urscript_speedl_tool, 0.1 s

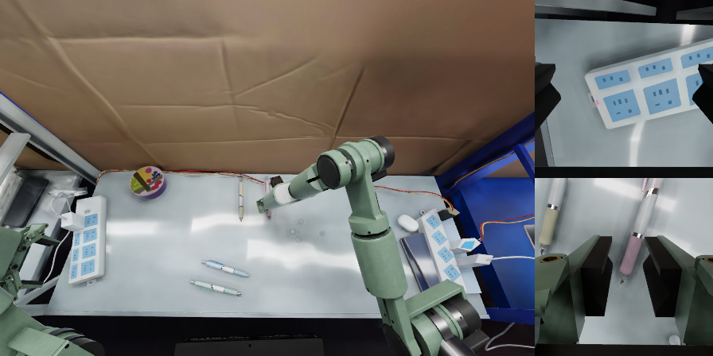R 24 596 233, -23 95 21, 92 15 36, 20. L -494 567 72, 0 100 1, -3 -1 100, 75. Camera 654, 2 88 47, 100 -2 0

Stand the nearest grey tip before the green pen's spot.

speedl(in_tool([-0.218, 0.069, -0.041, -0.12, 0.06, -0.67]), a=5) # right
rq_move(181) # right
speedl(in_tool([0.000, 0.000, 0.000, 0.00, 0.00, 0.00]), a=5) # left
rq_move(0) # left
